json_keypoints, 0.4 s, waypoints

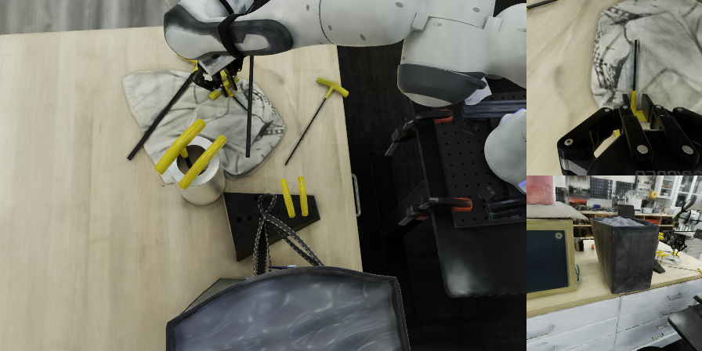R 619 -212 38, -21 32 -92, 84 55 0, 21. Camera 600 324 1131, -3 -28 -96, -99 11 0
{"arm": {"points": [644.4, -250.5, 148.4, 602.0, -222.8, 37.6, 636.7, -200.2, 37.7]}}

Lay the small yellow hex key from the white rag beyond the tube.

{"arm": {"points": [644.0, -247.7, 141.9, 601.6, -221.7, 30.7, 636.7, -198.6, 30.7]}}
